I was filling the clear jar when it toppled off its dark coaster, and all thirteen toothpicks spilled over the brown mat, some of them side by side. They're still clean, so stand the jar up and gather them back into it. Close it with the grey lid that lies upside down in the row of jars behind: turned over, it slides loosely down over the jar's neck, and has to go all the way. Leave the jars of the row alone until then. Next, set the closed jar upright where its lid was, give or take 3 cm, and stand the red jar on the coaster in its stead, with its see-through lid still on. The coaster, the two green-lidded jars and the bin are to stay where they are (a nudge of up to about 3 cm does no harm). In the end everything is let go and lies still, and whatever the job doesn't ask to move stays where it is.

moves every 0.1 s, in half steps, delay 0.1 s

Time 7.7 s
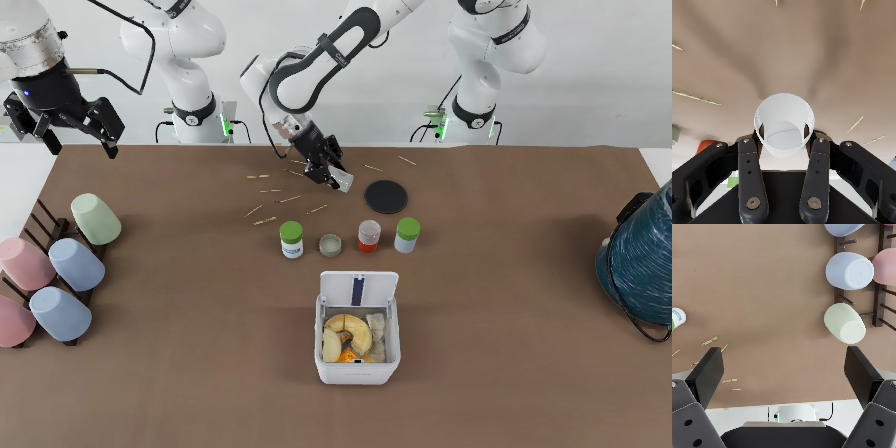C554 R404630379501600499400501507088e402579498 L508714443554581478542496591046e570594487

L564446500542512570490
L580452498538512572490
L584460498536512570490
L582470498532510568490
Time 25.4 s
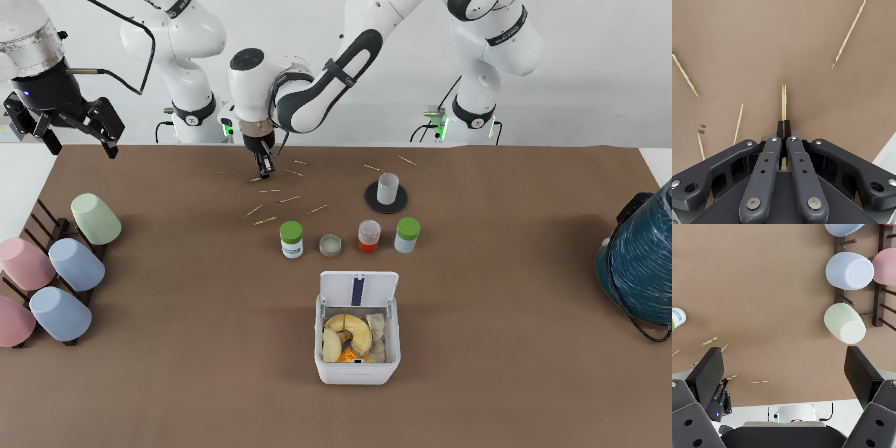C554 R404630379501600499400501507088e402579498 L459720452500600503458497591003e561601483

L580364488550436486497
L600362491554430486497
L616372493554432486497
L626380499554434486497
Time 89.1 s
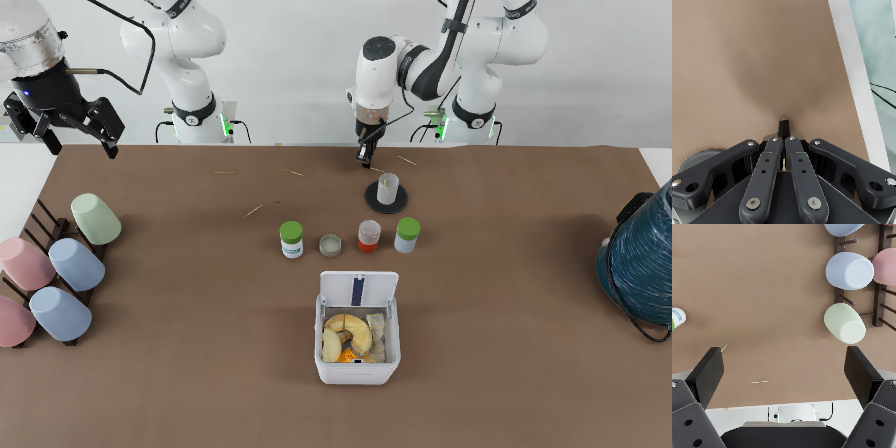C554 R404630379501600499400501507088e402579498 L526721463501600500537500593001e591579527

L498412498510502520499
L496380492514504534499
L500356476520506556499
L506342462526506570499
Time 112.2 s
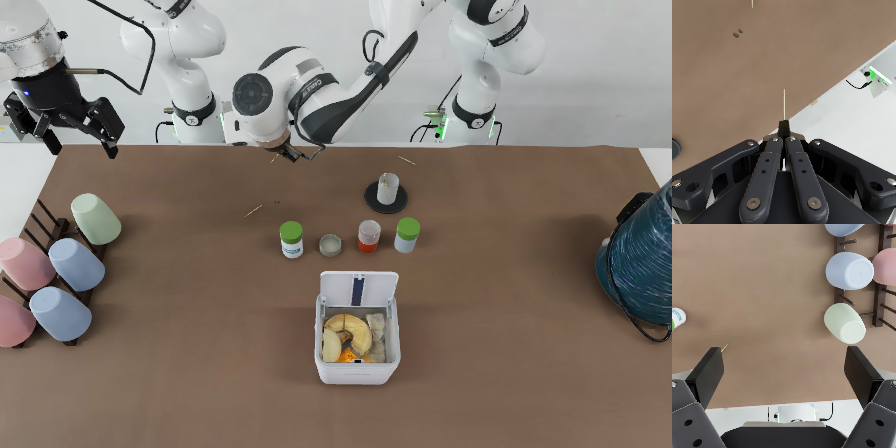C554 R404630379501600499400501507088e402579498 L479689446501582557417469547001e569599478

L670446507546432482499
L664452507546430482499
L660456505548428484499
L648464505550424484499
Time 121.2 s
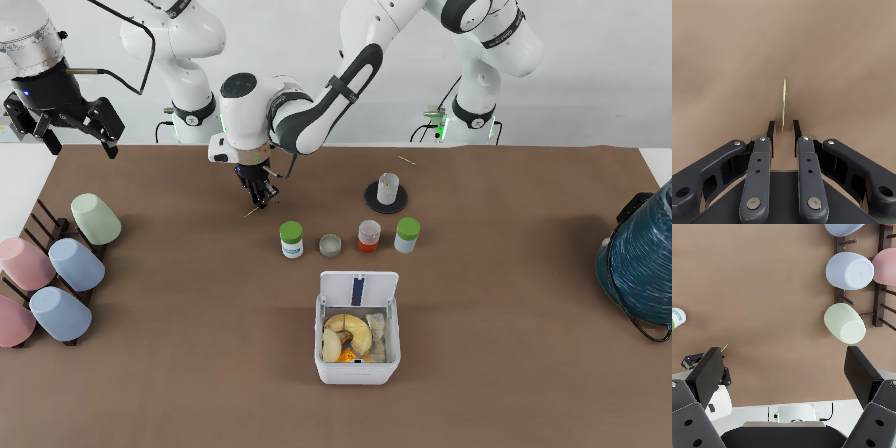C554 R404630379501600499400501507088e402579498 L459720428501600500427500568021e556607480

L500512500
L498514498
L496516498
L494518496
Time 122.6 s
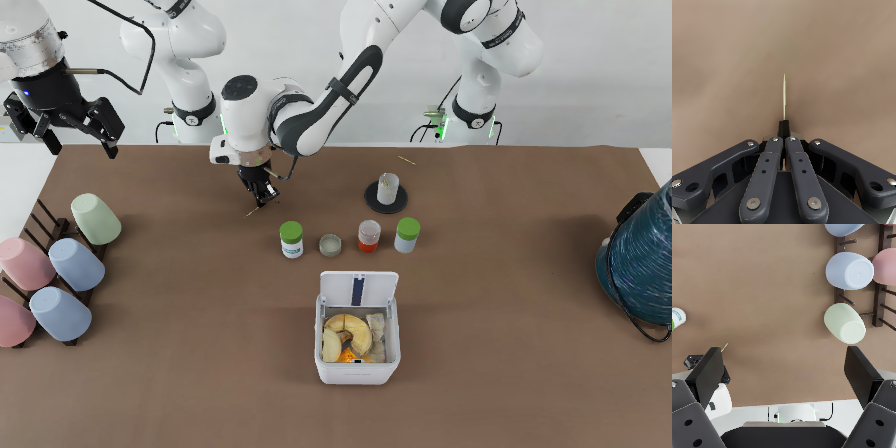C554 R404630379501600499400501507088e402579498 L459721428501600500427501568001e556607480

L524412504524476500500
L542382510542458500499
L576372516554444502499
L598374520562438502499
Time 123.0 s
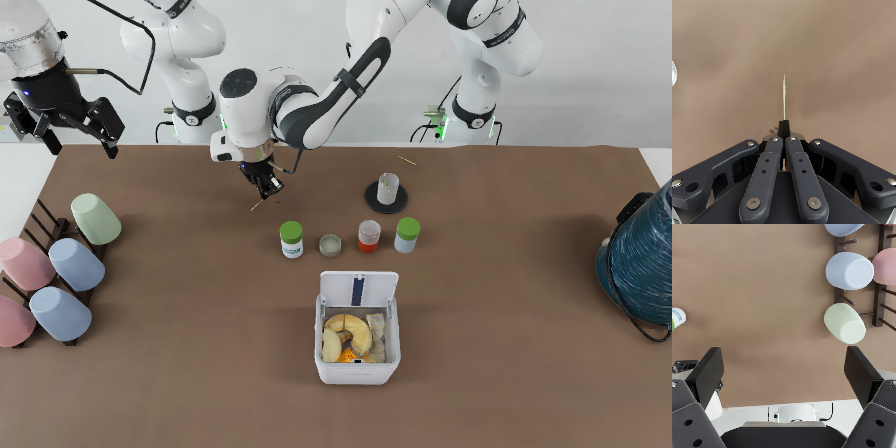C554 R404630379501600499400501507088e402579498 L464711429503599511420496559001e559604480

L620388527562436502499
L634400535562436500499
L644414545560438500499
L650422551558438500499
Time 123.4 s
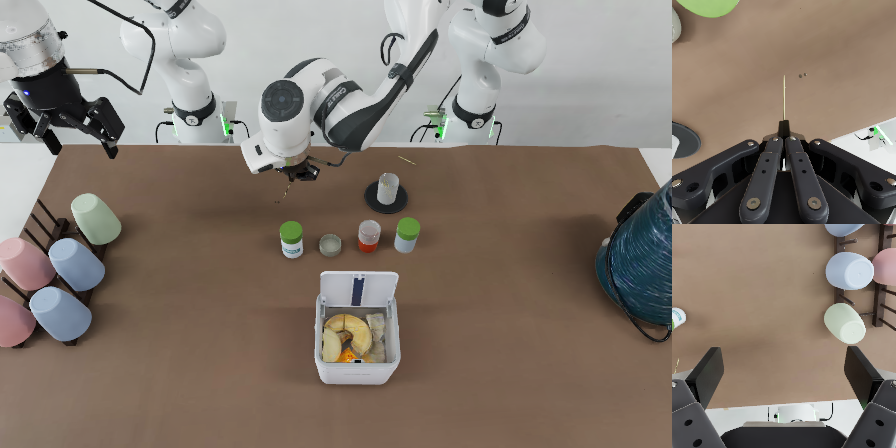C554 R404630379501600499400501507088e402579498 L486693430495589544405483525001e573596479

L654430553558438500499
L656434551558436498499
L652446549560434498499
L646454545560432498499
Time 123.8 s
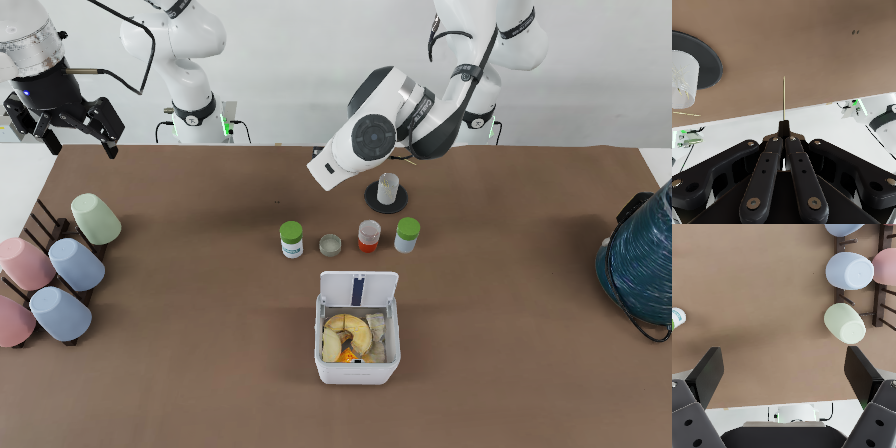C554 R404630379501600499400501507088e402579498 L508684434483575563402482495001e584590481

L626474541562430498499
L608490537564428498499
L572506530554438500499
L542518524544448500499
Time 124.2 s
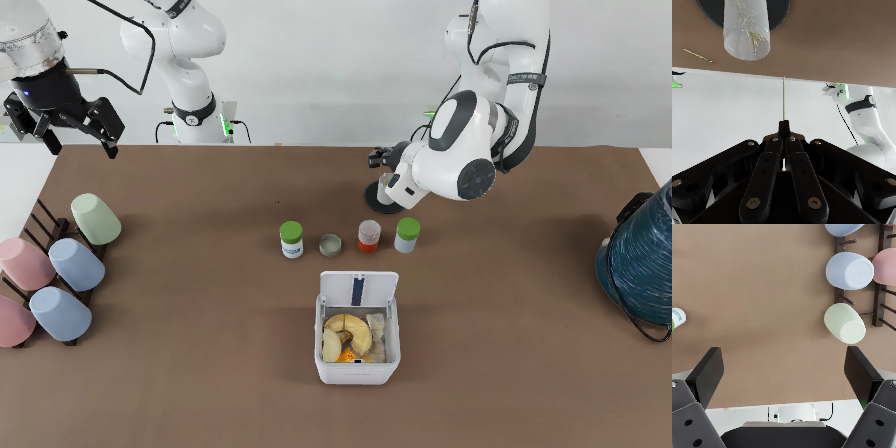C554 R404630379501600499400501507088e402579498 L530682439462554575409493459001e594586484

L510510516528466500499
L490498510516480502499
L480490504508488502499
L478486498504490502499
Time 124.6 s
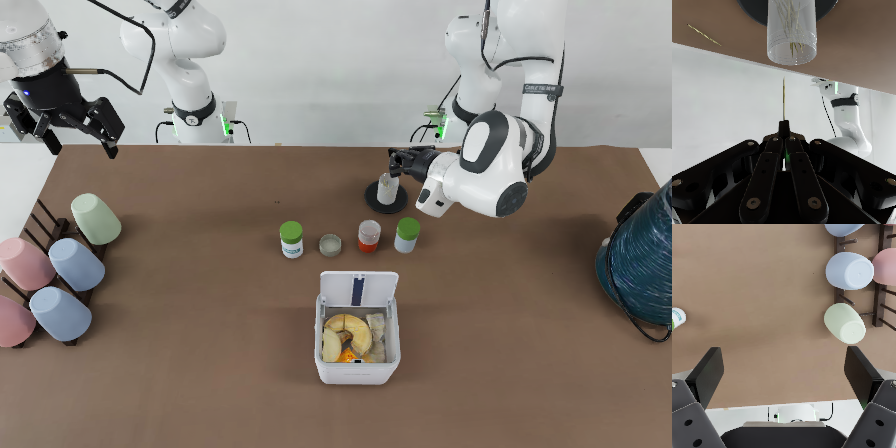C554 R404630379501600499400501507088e402579498 L536685442451544575416500446001e597586483

L480486498504492502499
L480488498504492502499
L484490500502494502499
L490494500
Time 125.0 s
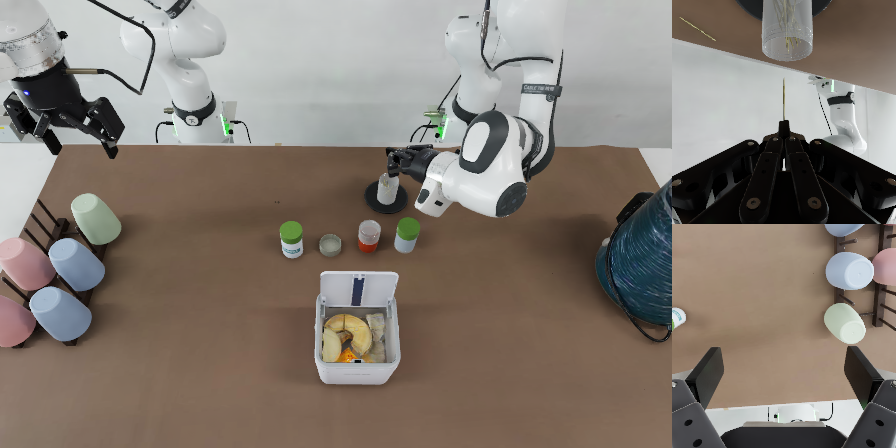C554 R404630379501600499400501507088e402579498 L534684441449543575417500444001e597586483

L496496500
hold
hold
hold
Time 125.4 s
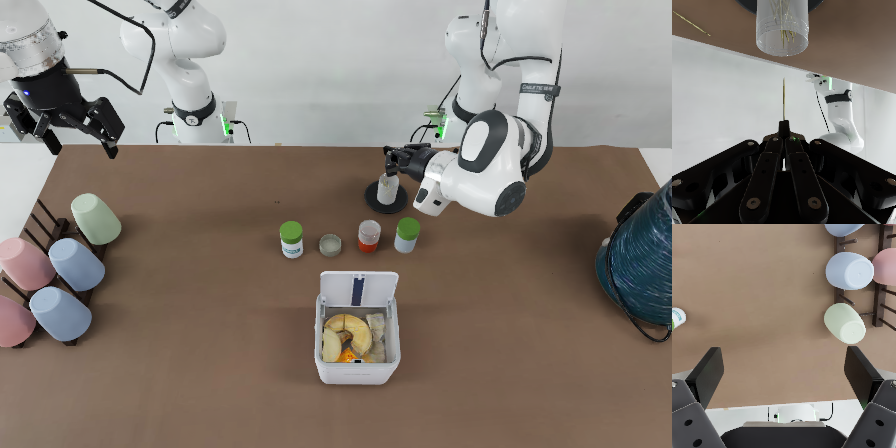C554 R404630379501600499400501507088e402579498 L534683441448542574418500443001e597586483

hold
hold
hold
hold
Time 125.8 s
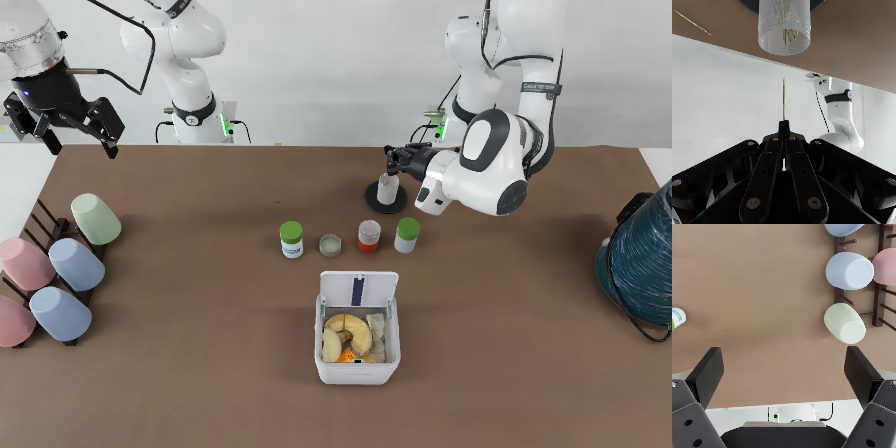C554 R404630379501600499400501507088e402579498 L534683442448542574418500443001e597586484

hold
hold
hold
hold
R520508512500492500460 L502516496
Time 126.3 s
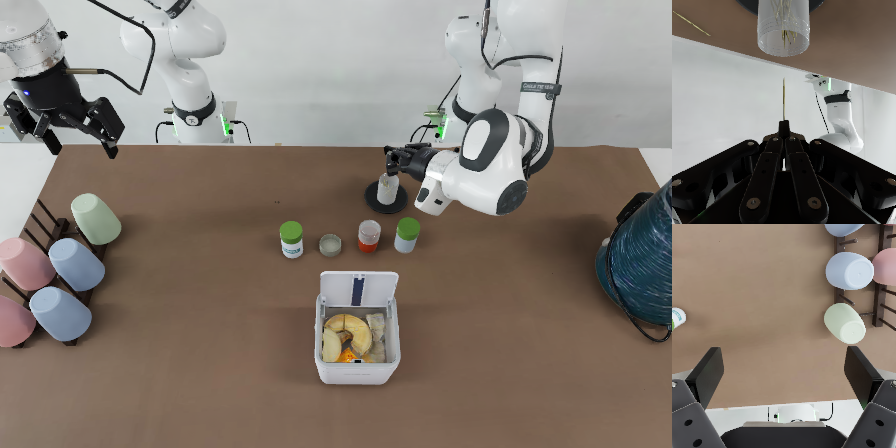C554 R404630379501600499400501507088e402579498 L534683442448543574418500442001e597586484

R540514526500484500460 L506530492
R580532552500472500460 L510556486
R612546577500462500460 L514576482
R630556597498460500463 L516588478
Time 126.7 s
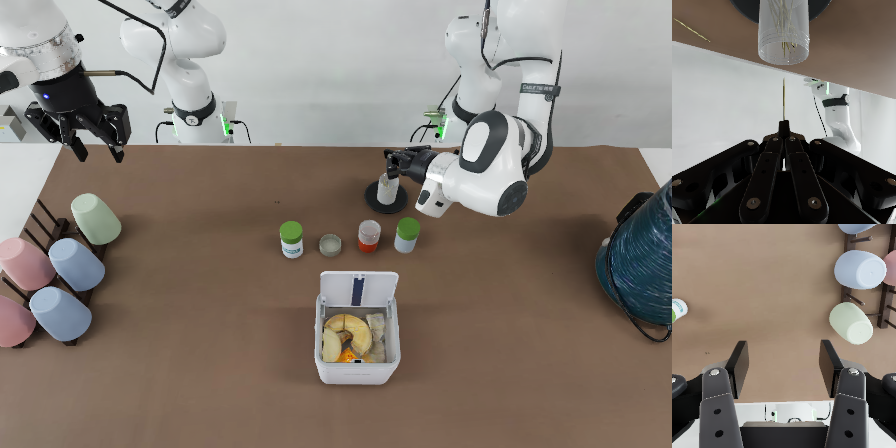C554 R413634383500600501400500497044e403579501 L534687441447544572419501441001e597587482

R635562607496460500474 L516592478502504504499
R627564609496466498489 L514572484502506504499
R619564605496468498500 L510552486502506504499
R617564603496472498500 L508528486500508502514
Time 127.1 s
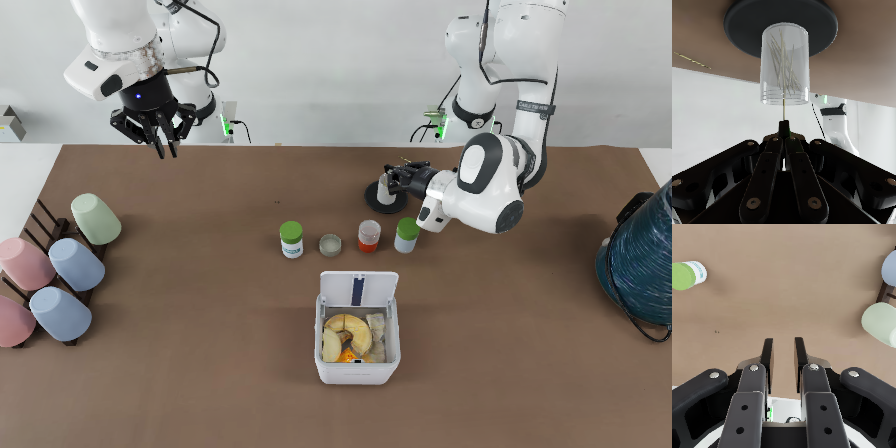C554 R435643396499600501402499479018e404578511 L535698440446542573420501440001e596590477

R623566601496474496500 L506516486498508502511
R629568601496476494500 L508500484496508502510
R631568601498478494500 L510488484496508502500
R629568601498480496500 L532452466478518496500
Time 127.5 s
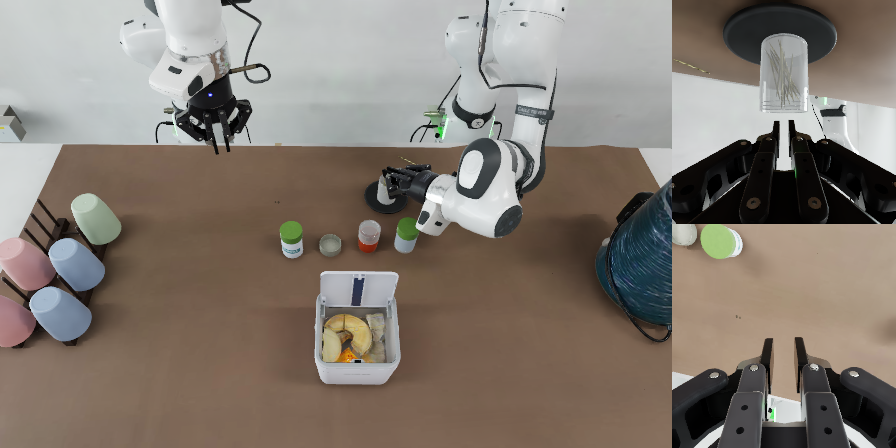C554 R455653410499600500407499464018e404578517 L535698439446543572420500440012e596590476

R630566599498482496500 L554418448462528492500
R630566597498482496500 L582390428448538486500
R630566597498482496500 L600374415442540484500
R630566593498482496500 L612374407446538484500
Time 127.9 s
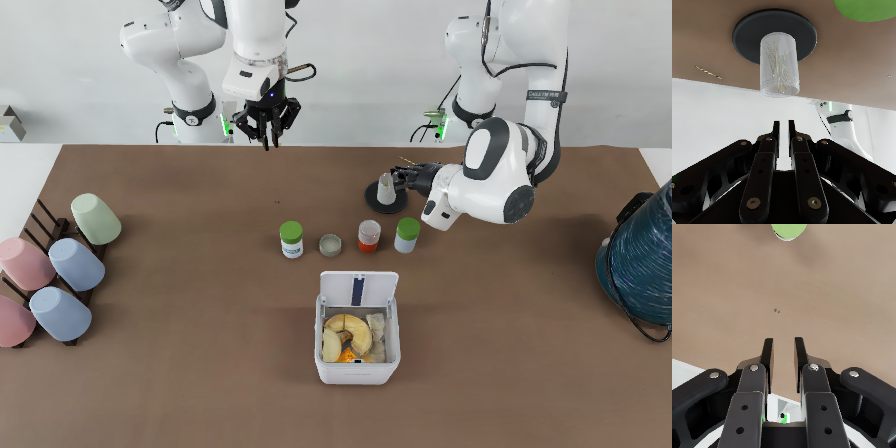C554 R473663423498600500411499454018e405578520 L541689431455557568414494449012e597587481

R634570591500482494500 L618384403450536486500
R638574587502480494500 L625392397454534486500
R640578585504480496500 L627398391456534484500
R638578581504482496500 L625400389460534484500
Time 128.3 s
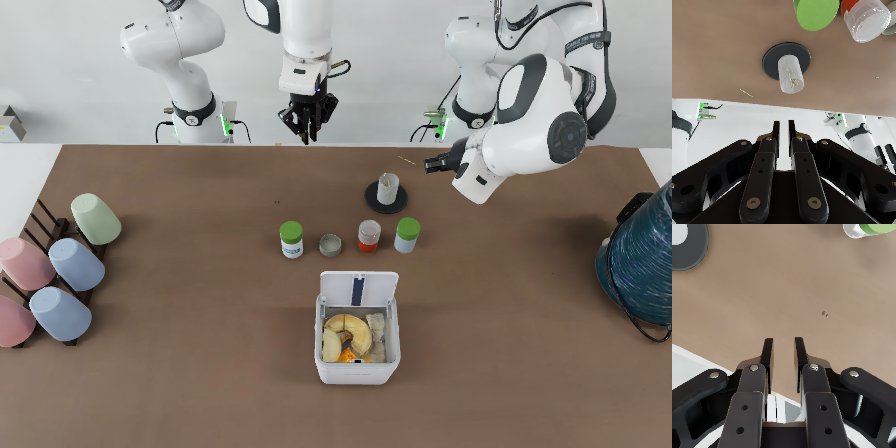C554 R494674439499600498418498443018e409578518 L558667414470580552407487466012e600582491

R636578577504482496500 L623400389462534484500
R638576575504480498500 L621402389462532482500
R640576571502478500500 L621404389462532482500
R646578569502476500500 L623406389462532482500
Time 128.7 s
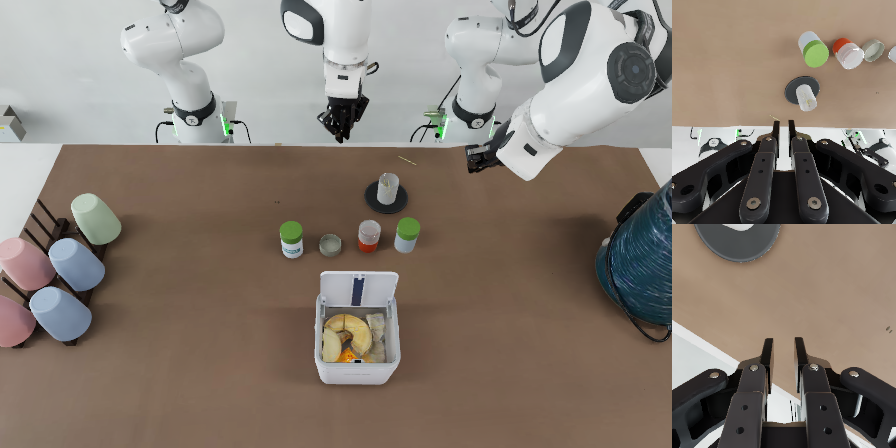C554 R512685453501600499425500434018e416579510 L574652398481592535403487482012e602582491

R650582569502474500500 L623408389460532480500
R650588569502470500500 L629410381454536478500
R652592569502468500500 L631412371446538476500
R642598563502472500500 L613432389454534478500
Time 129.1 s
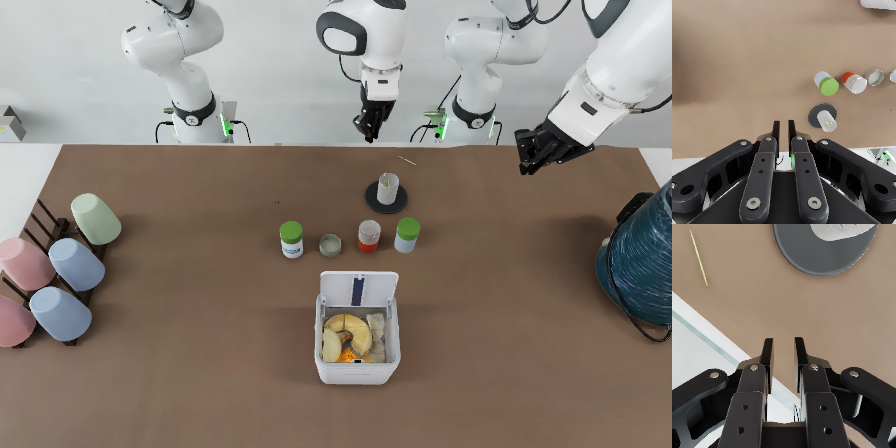C554 R532697465500600499436499423018e427584499 L591636381491599512400491499012e603582491

R632602557502478500500 L592452414464528480500
R598588536502486500500 L562476450480518484500
R568572516502494500500 L542492472490512486500
R542550498 L530500486498508488500
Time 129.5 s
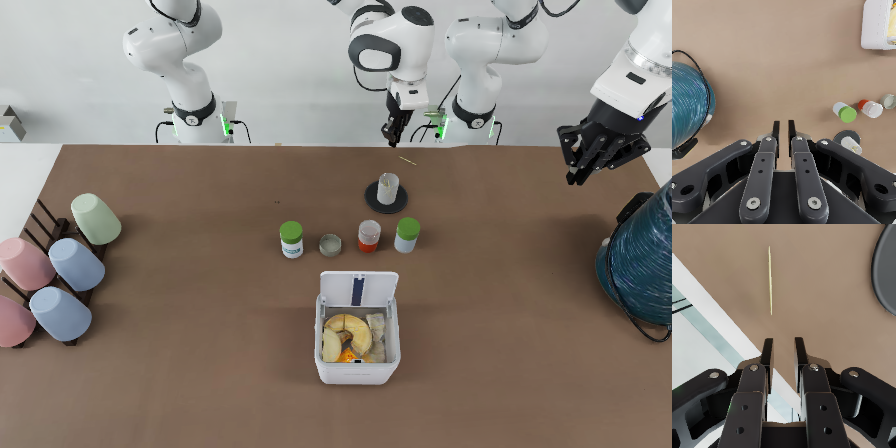C554 R545709474500600501444501417018e438591490 L599630372496600497400496509012e604582492

R526534488 L526502492500508490500
R520522488 L524504494500506490500
R516516490494500498500 L524504494500506490500
R516516492494500498500 L520504494502504492500
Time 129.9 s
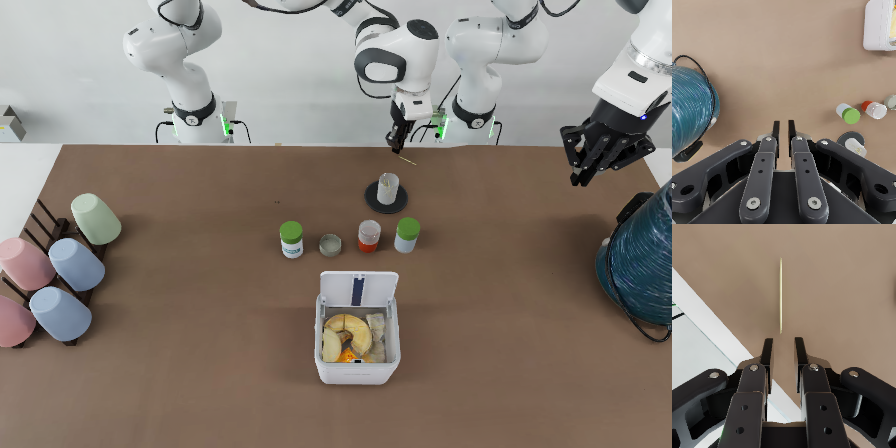C554 R547714474499600502444502417018e442594486 L601630371498600496401499511012e604582492

R516518494 L512504496502504494500
R514522494 L506504496
R512524494 L500502496
R512524494 L498502496
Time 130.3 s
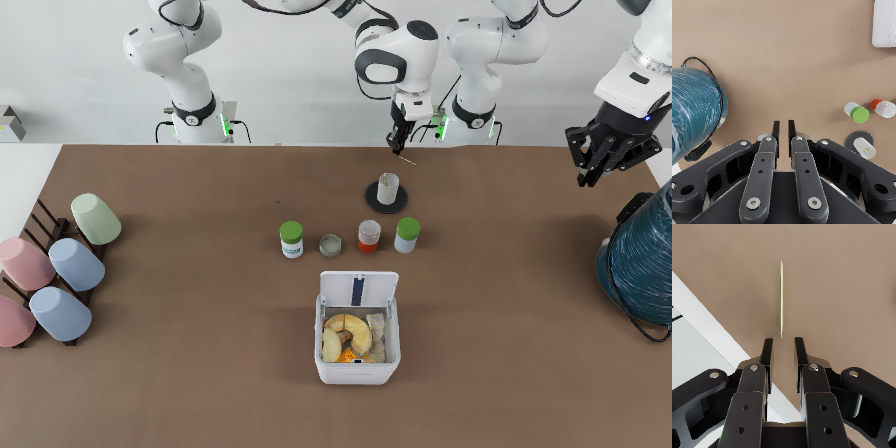C554 R547715474500600502445501417018e443595486 L603630371500600496401501512012e604582492

R512522494 L496500496
R512518494 L498498498
R512514494
R512512494
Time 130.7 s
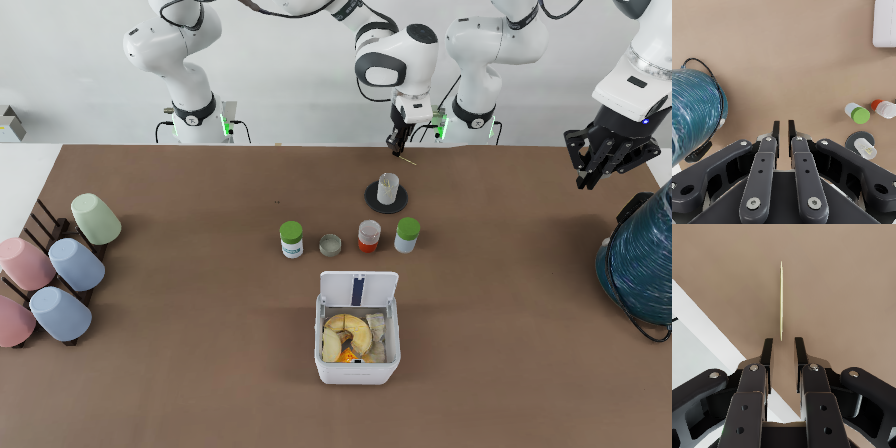C554 R547717474500600502445501417018e443595486 L602631370501600496401501513012e604582491

R512510494
R510510496
R508506498
R508502496
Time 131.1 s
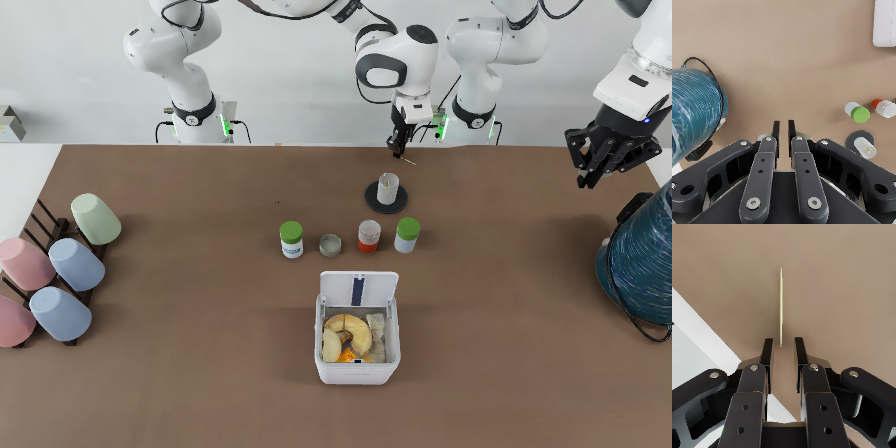C554 R548718473500600500444500417018e444596486 L602630371501600497401501513012e604582491

R506500496
R502498498
hold
hold
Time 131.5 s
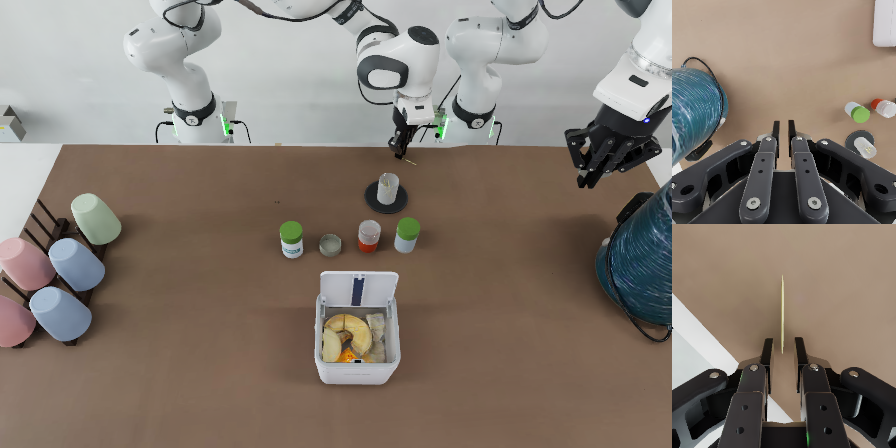C554 R549718473500600500444500417018e445596485 L602630371501600497401501513012e604582491

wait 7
R496504500
R496510500
R496512500
R496516500
R498518500
R498518500
R500518500
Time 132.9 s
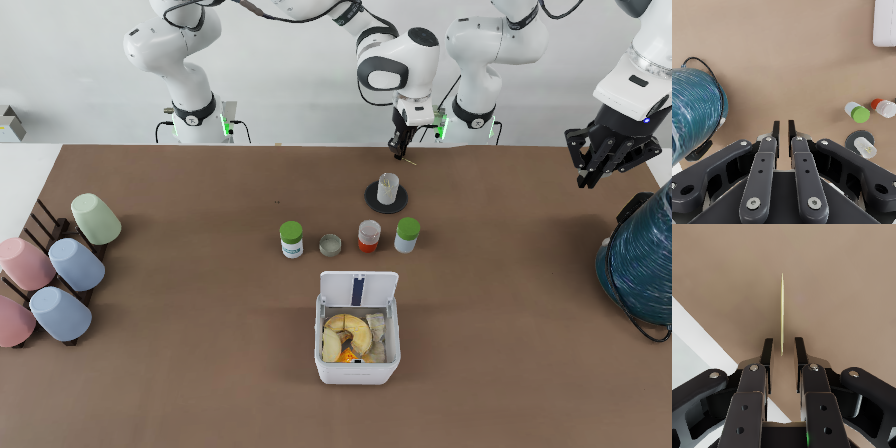C554 R549720473500600500444500417018e445597485 L602630371501600497401501513012e604582491

R500518500
R502516498
R502514498
R502514498
R502514498
R502514498
R502514498
R502514500
R500514500
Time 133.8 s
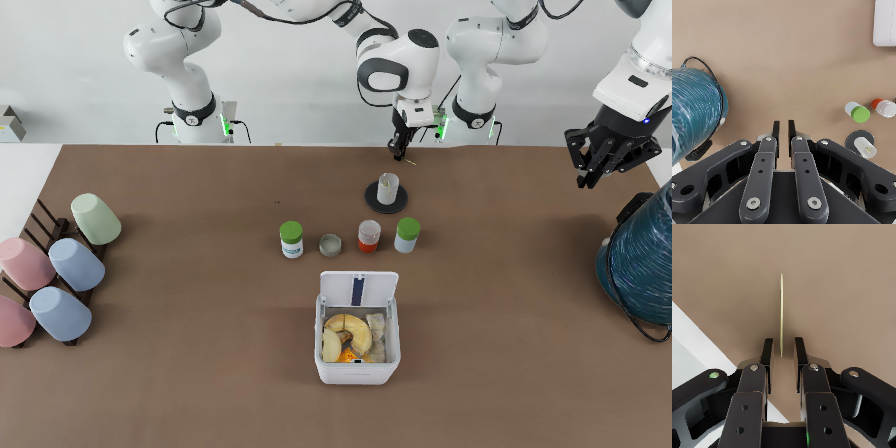C554 R549720473500600500444500417018e445597485 L602630371501600497401501513012e604582491

R500514500
R498514500
R498514500
R496514502
